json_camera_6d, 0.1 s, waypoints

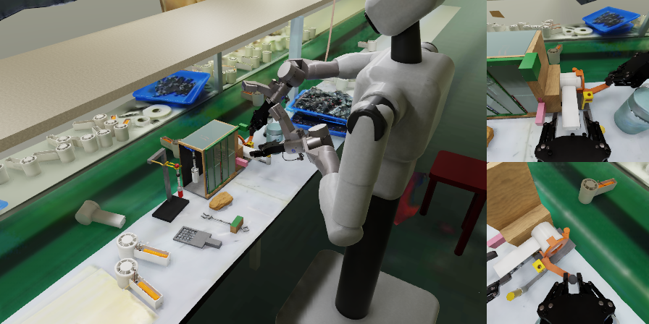R 33 -126 1510, -55 76 33, -27 -54 80, 16. L 50 -42 1392, -72 9 68, 58 -45 68, 49. Camera 825, -1 -83 -56
{"right": {"position": [0.033, -0.126, 1.510], "rotation": [-0.788, -0.352, -0.505, -0.269, -0.540, 0.797], "gripper": 0.016}, "left": {"position": [0.050, -0.042, 1.392], "rotation": [-0.368, -0.889, -0.272, 0.582, -0.448, 0.678], "gripper": 0.049}}

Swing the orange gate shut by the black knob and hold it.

{"right": {"position": [0.032, -0.126, 1.510], "rotation": [-0.790, -0.347, -0.505, -0.277, -0.532, 0.800], "gripper": 0.000}, "left": {"position": [0.064, -0.052, 1.362], "rotation": [-0.338, -0.914, -0.224, 0.689, -0.402, 0.603], "gripper": 0.032}}
